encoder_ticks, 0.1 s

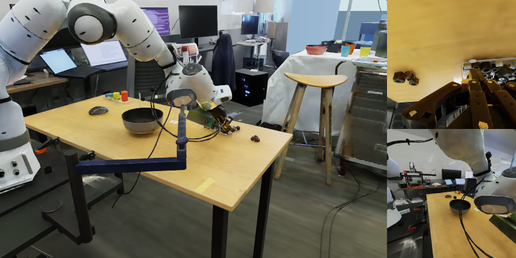R joints -53 49 24 -100 15 179 -46, 665 -409 41, 57 -10 -81, 19 98 1, 0. Camera -316 -940 501, 75 53 -39, 58 -81 0
1442,2608,2323,911,2219,4082,1521,0

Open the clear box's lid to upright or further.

1471,2560,2292,891,2224,4059,1549,0
